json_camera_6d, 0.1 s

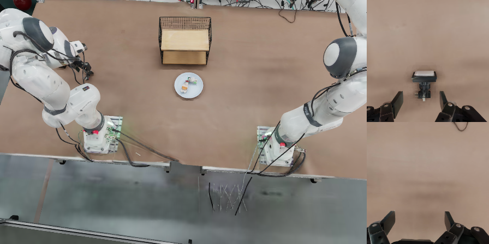R 578 -570 1021, 4 36 93, 100 -1 -4, 83. L -630 -321 1303, 0 31 95, 98 16 -5, 62. Camera 1209, 0 -30 -95
{"right": {"position": [0.578, -0.570, 1.021], "rotation": [0.008, -0.934, 0.356, 0.999, -0.006, -0.038], "gripper": 0.083}, "left": {"position": [-0.630, -0.321, 1.303], "rotation": [0.174, -0.938, 0.301, 0.985, 0.165, -0.055], "gripper": 0.062}}

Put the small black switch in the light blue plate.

{"right": {"position": [0.578, -0.570, 1.021], "rotation": [0.008, -0.934, 0.356, 0.999, -0.006, -0.038], "gripper": 0.083}, "left": {"position": [-0.628, -0.316, 1.310], "rotation": [0.167, -0.939, 0.301, 0.986, 0.159, -0.053], "gripper": 0.062}}
